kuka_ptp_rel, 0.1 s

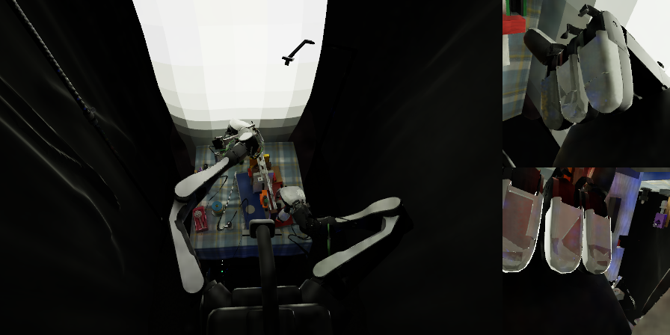R joints -48 -56 33 62 59 -96, 351 -100 42, 6 73 -68, -100 8 0, 68, tips 39 121 72, 43 30 87, 26 79 3, 39 82 -12, 57 74 -22. L joints 1 -103 103 58 58 13, 595 69 146, -9 -1 -100, 99 13 -9, 38, tips 22 -104 81, 24 -45 86, 19 -76 14, 35 -76 4, 52 -75 -7. Camera -126 46 1162, 52 -3 -85, -4 -100 1

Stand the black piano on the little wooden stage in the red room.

R: PTP_REL {A1 -0.16, A2 -0.21, A3 0.14, A4 -0.17, A5 0.11, A6 0.28}
R: GRIP(63.9)
L: GRIP(43.8)
